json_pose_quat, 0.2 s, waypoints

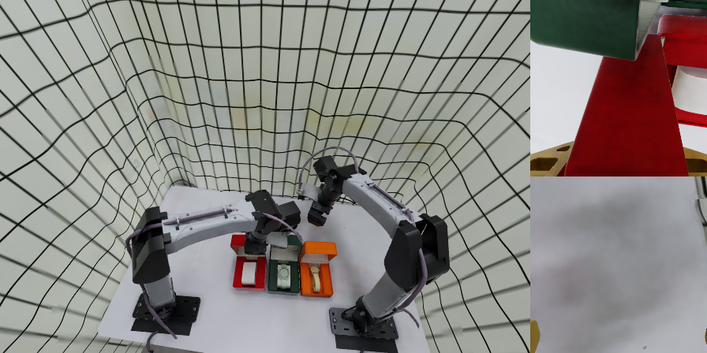R 333 -179 132, 19 8 -98, 91 -38 15, 93. L 181 48 144, 18 17 -97, -98 -4 -19, 39. Camera -110 7 793, 66 3 -75, 6 -100 2
{"right": {"position": [0.333, -0.179, 0.132], "rotation": [0.020, 0.824, 0.558, 0.101], "gripper": 0.093}, "left": {"position": [0.181, 0.048, 0.144], "rotation": [0.123, -0.721, 0.682, -0.007], "gripper": 0.039}}

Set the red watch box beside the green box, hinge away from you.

{"right": {"rotation": [0.020, 0.824, 0.557, 0.101], "gripper": 0.094}, "left": {"position": [0.178, 0.052, 0.135], "rotation": [0.124, -0.720, 0.683, -0.002], "gripper": 0.034}}
